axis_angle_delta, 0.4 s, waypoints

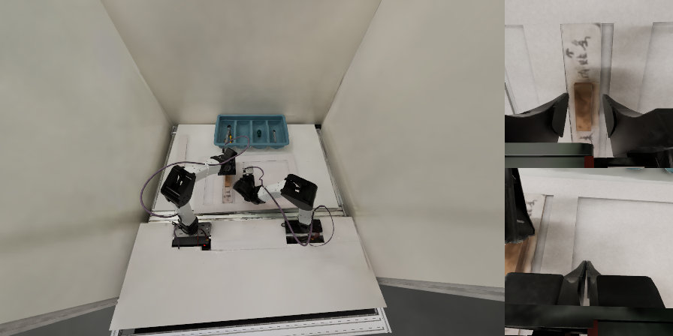R 281 0 58, 91 5 -42, 6 -100 2, 2. L 335 126 55, 49 3 -87, 3 -100 -2, 55. Camera -181 -1 968, 51 -3 -86, -3 -100 1

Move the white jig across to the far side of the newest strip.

right position: 0.1 0.5 0.4; rotation: 0.38 -0.68 -0.62 1.1; gripper: 0.2
left position: 0.0 0.3 -1.5; rotation: -0.70 0.18 -0.70 0.9; gripper: 5.4
